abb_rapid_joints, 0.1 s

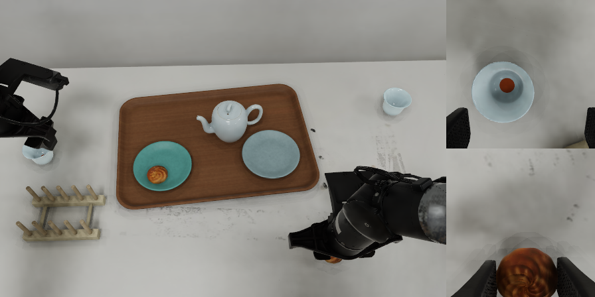R joints 31 97 -39 -10 29 39, 235 -176 37, 12 1 -99, 3 -100 0, 39. L joints 8 113 -82 -7 51 34, 429 345 101, 21 -7 -97, -37 -93 -2, 75. Camera 11 -3 672, 56 1 -83, -1 -100 -2
T_ROB_R: MoveAbsJ [31.2,97.3,-39.4,-9.7,29.2,38.8], vmax, fine, tool0;
T_ROB_R: g_MoveTo 38.9;
T_ROB_L: MoveAbsJ [8.2,112.6,-81.6,-7.3,50.7,33.6], vmax, fine, tool0;
T_ROB_L: g_MoveTo 75.4;

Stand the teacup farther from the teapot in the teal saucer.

T_ROB_R: MoveAbsJ [31.2,95.1,-40.7,-9.1,31.8,37.9], vmax, fine, tool0;
T_ROB_R: g_MoveTo 33.6;
T_ROB_L: MoveAbsJ [9.9,113.3,-83.9,-7.8,53.4,34.9], vmax, fine, tool0;
T_ROB_L: g_MoveTo 76.5;
